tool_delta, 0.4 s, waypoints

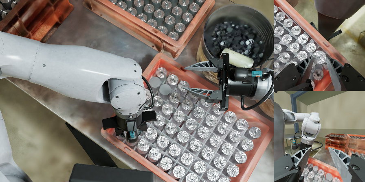R 125 697 245, -99 2 11, 11 0 99, 48. L -17 875 139, 5 95 -30, -98 0 -18, 32. Camera 999, 0 96 29, 100 0 0

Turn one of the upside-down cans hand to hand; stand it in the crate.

R500500500500500500499 L496500513500500500488
